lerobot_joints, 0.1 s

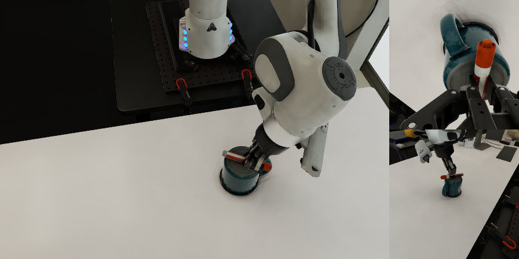R joints 19 16 -15 -132 -16 136 137, 475 -10 111, -17 -26 -95, 84 -54 0, 16. Camera 836 -219 816, -55 12 -82, 21 98 0
{"j1.pos": 19.2, "j2.pos": 16.3, "j3.pos": -15.4, "j4.pos": -132.4, "j5.pos": -15.9, "j6.pos": 135.9, "j7.pos": 137.4, "grip.pos": 18}

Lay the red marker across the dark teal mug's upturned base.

{"j1.pos": 19.2, "j2.pos": 16.3, "j3.pos": -15.4, "j4.pos": -132.3, "j5.pos": -15.9, "j6.pos": 135.9, "j7.pos": 137.4, "grip.pos": 4}
